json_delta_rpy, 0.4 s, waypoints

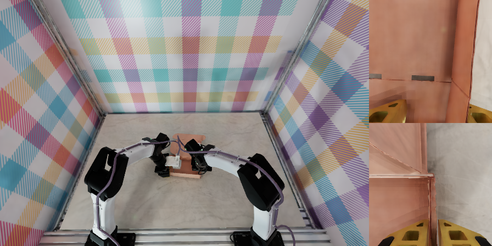R 327 -91 35, 27 -4 -96, -11 -99 1, 6. L 316 82 17, -11 -33 -94, -99 6 9, 39. Camera -56 -8 860, 64 0 -77, -1 -100 -1

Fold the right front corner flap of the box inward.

{"right": {"position": {"x": -4.4, "y": 3.9, "z": -7.9}, "rotation": {"roll": 0.5, "pitch": 1.5, "yaw": 1.9}, "grip": 0.00}, "left": {"position": {"x": 18.6, "y": -17.1, "z": 17.1}, "rotation": {"roll": -4.6, "pitch": -3.9, "yaw": 0.4}, "grip": 0.43}}
